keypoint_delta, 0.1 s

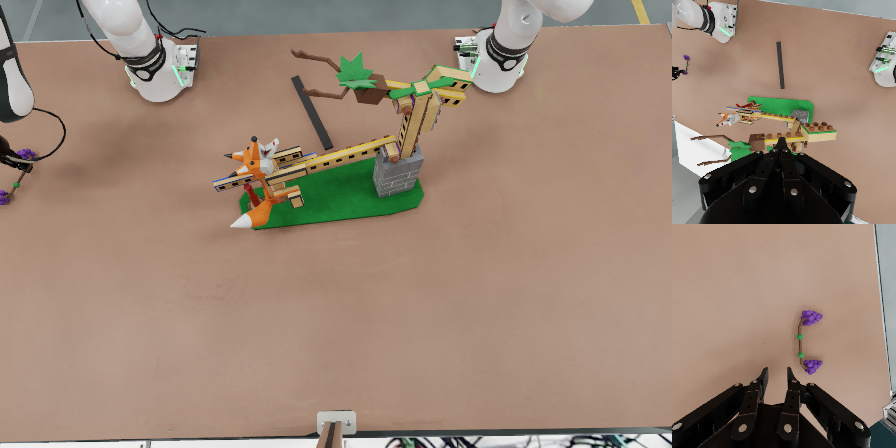R -850 921 507, -20 97 15, -91 -24 34, 33. L 143 506 612, -21 96 -18, 93 25 28, 1. Camera 1046, -2 94 34, 100 2 0

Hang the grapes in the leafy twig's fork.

R472533512485499495485495490 L480510457495499510503502513
